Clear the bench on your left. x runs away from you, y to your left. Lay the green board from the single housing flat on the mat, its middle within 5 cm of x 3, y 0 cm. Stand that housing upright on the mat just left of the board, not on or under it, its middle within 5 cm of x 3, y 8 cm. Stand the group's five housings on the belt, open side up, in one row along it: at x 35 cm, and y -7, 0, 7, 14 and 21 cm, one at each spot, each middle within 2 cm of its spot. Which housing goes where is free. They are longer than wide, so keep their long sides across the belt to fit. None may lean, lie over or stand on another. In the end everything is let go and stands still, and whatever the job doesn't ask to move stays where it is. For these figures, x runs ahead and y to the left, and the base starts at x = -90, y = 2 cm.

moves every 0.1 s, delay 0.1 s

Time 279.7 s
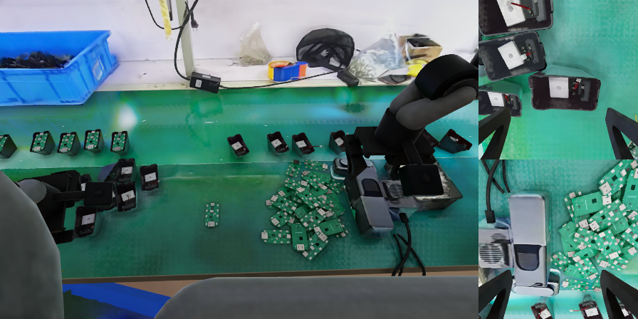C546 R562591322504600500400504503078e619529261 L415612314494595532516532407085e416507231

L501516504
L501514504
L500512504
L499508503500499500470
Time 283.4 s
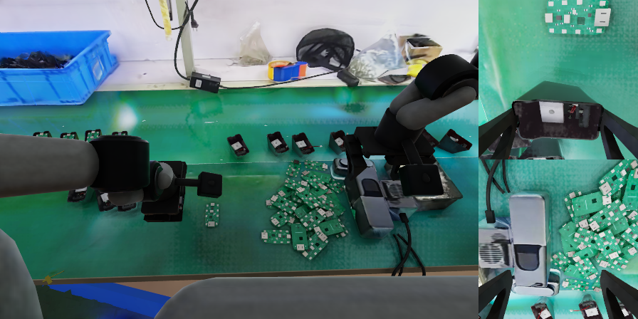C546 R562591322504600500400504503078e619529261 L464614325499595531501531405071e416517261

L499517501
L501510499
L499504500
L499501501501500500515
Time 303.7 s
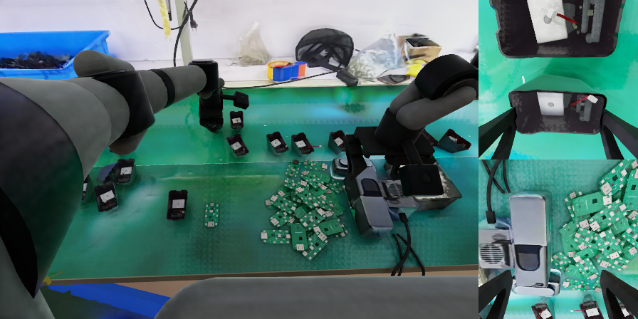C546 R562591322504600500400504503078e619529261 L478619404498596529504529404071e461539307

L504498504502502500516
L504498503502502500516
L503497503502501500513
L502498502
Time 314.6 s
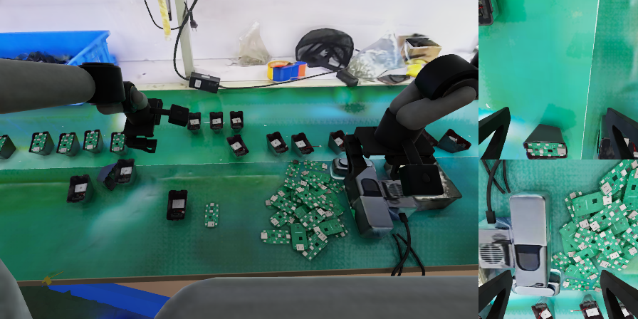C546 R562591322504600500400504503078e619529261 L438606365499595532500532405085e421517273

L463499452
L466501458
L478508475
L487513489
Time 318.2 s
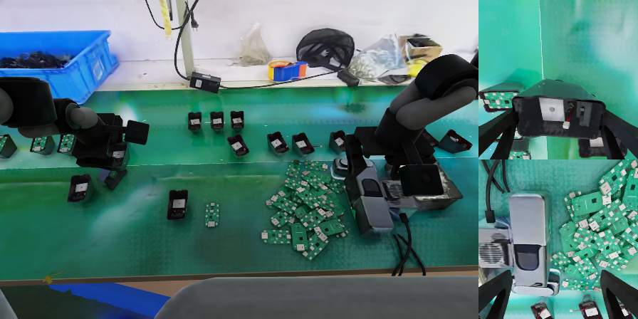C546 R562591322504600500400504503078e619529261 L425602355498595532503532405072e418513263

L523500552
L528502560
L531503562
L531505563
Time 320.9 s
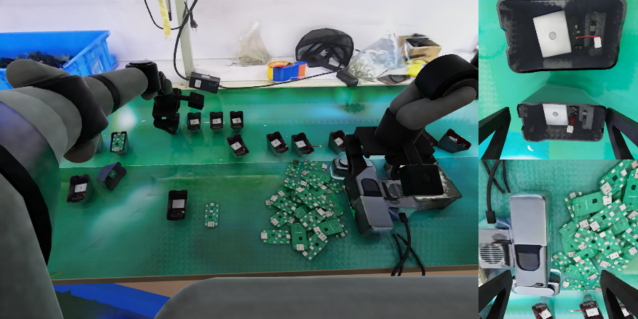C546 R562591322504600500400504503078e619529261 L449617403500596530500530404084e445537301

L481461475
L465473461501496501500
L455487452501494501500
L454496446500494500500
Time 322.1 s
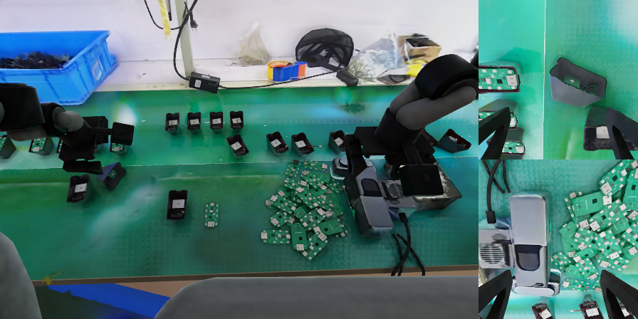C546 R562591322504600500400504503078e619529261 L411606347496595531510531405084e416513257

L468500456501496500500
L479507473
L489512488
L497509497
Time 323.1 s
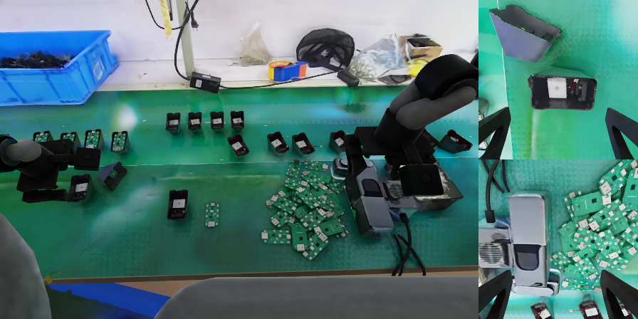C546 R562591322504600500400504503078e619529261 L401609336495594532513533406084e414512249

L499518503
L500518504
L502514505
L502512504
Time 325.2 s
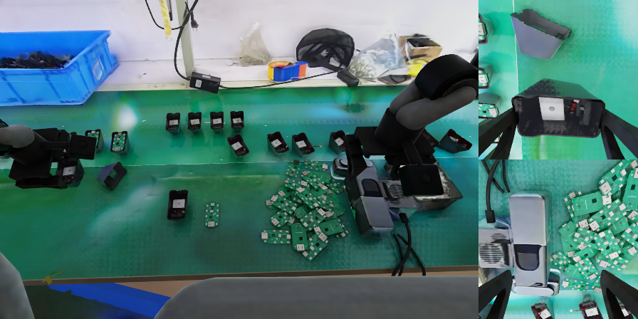C546 R562591322504600500400504503078e619529261 L401603337496595531512531406072e415509246

hold
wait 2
L504499510499501500490
L508499520
L516499540501502500490
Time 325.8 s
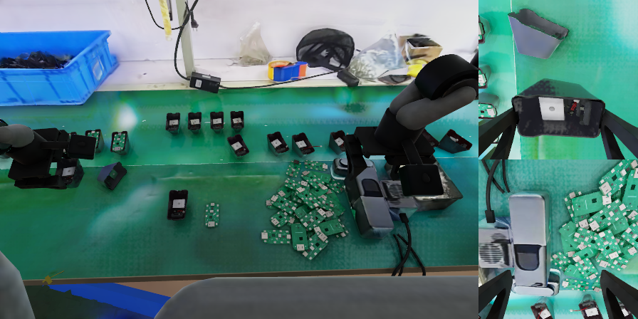C546 R561591322504600500400504503078e619529261 L402602339495595530512531406072e415510249

L523501552500503499490
L529502561500504499490
L531503564500504499490
L531504564499504500490
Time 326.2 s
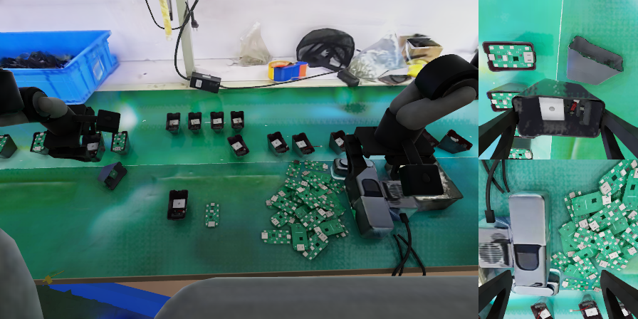C546 R562591322504600500400504503078e619529261 L410601362497595532509532406072e418516265

L531505563499504500490
L531505564499504500490
L533507563499504500490
L534520558499505499490
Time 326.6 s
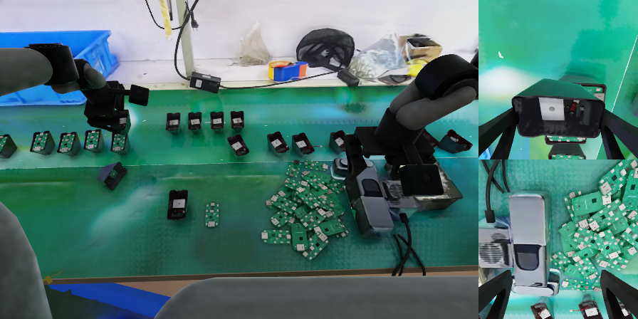C546 R562591322504600500400504503078e619529261 L418601388496595531507531405072e428526286

L535532553499506499490
L527542532498504499490
L524544515497503498490
L516534505498503499490
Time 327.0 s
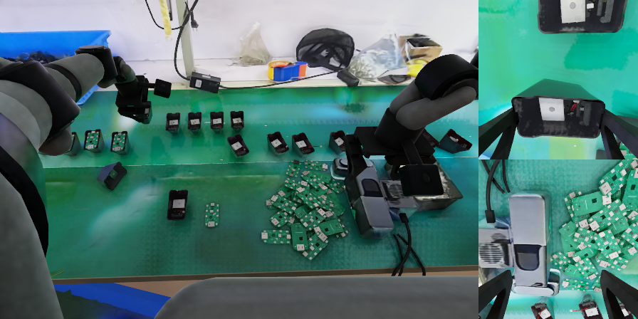C546 R562591322504600500400504503078e619529261 L428613405499595532502532405072e443539302

L507527498
L504513498
L503503500
L503501501500501500515
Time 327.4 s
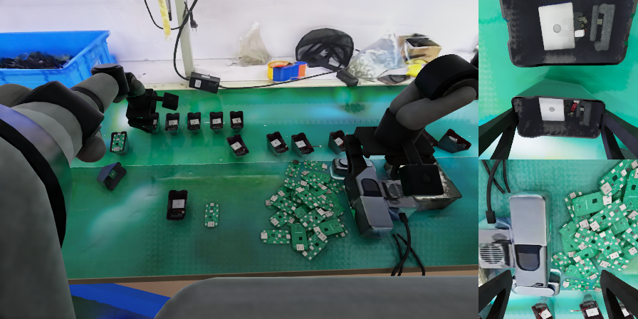C546 R562591322504600500400504503078e619529261 L428618404499595530503530405072e445544304

L503501501500501500515
L503500501500501500512
L502501500
hold
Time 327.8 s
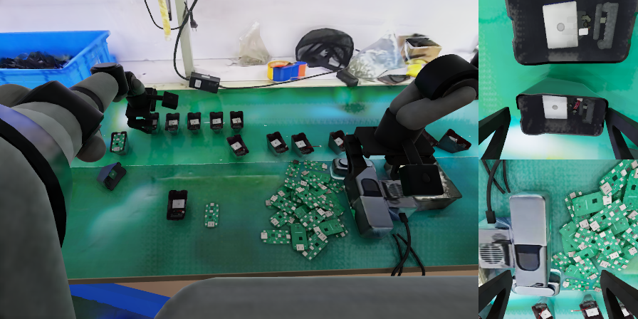C546 R562591322504600500400504503078e619529261 L428618404499595530502530405085e445544304

hold
hold
hold
hold
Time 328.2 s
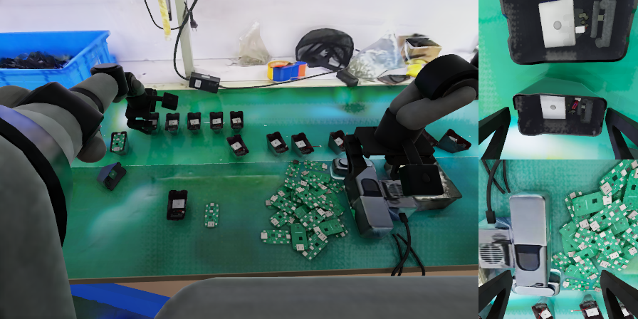C546 R562591322504600500400504503078e619529261 L427618404499595530502530405085e445544304

hold
hold
L501491497
L501482495
L493467492
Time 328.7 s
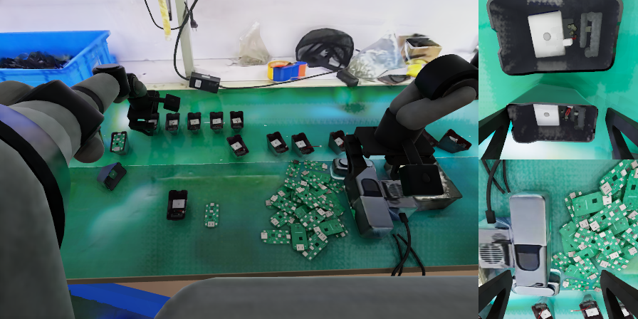C546 R562591322504600500400504503078e619529261 L433617401501596527498527404085e444539302

L486470493503497500500
L477465487503496501500
L473470470502497501500
L465473456502498501500
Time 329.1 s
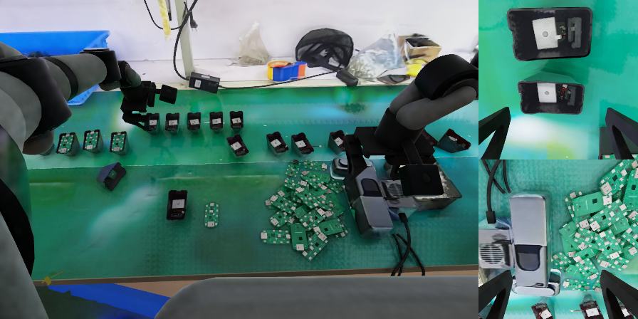C546 R562591322504600500400504503078e619529261 L430608395502596528498528404085e438529295

L454472452503496501500
L452473451502496501500
L461477456502497501500
L469481462502497500500
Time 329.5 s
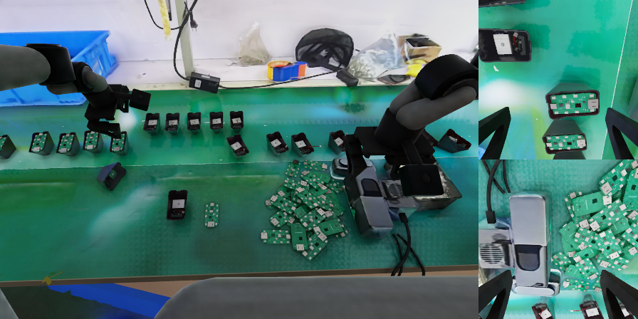C546 R561591322504600500400504503078e619529261 L414600373499596529500529404085e425517278

L478485473502498500500
L483489481
L490493491
L495496497
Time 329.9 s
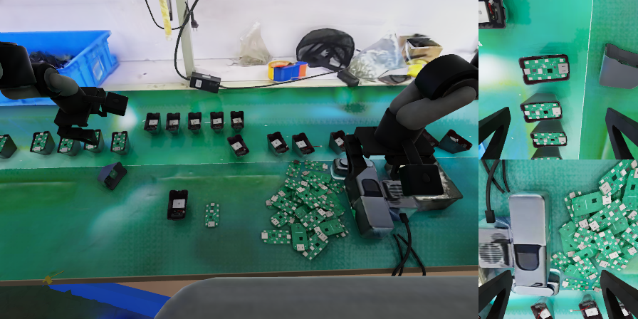C546 R562591322504600500400504503078e619529261 L409597367499595530500530405085e422513271

L497498500
L498498500
L498498500
L497498500
L498498499
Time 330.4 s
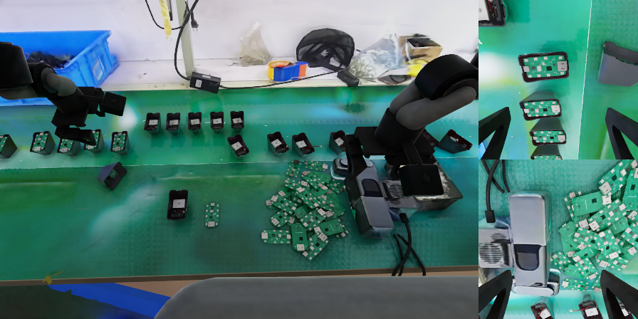C546 R562591322504600500400504503078e619529261 L409596367499595530501530405085e421513271

L498499499
hold
hold
hold
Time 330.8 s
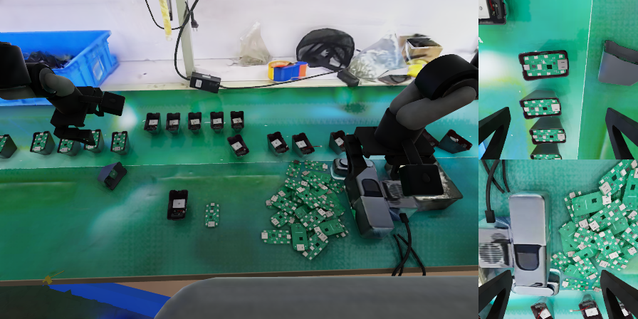C546 R562591322504600500400504503078e619529261 L409596367499595531501531405085e421513270

hold
hold
hold
hold
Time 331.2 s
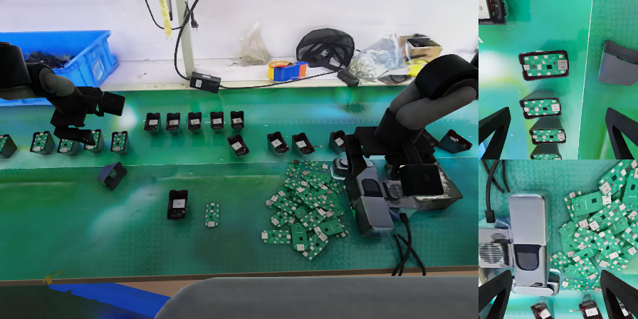C546 R562591322504600500400504503078e619529261 L409596367499595531501531405085e421513270

hold
hold
hold
hold
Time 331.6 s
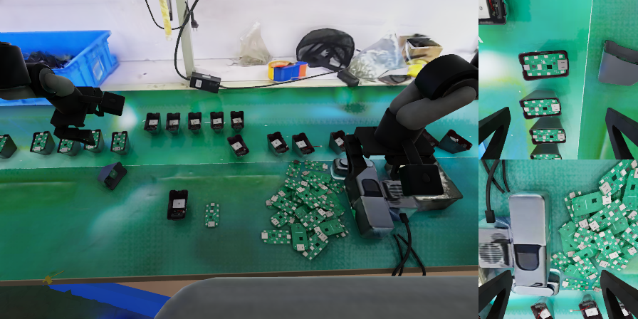C546 R562591322504600500400504503078e619529261 L409596367499595531501531405085e421513270

hold
hold
hold
hold
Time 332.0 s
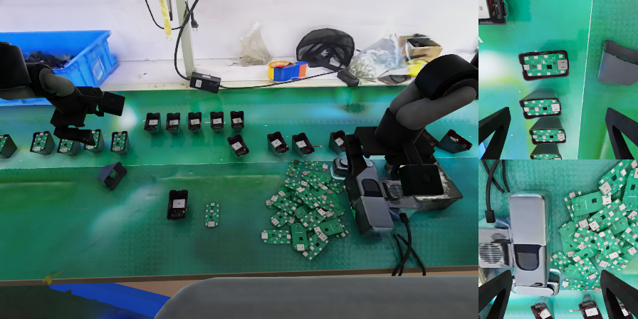C546 R562591322504600500400504503078e619529261 L409596367499595531501531405085e421513270

done
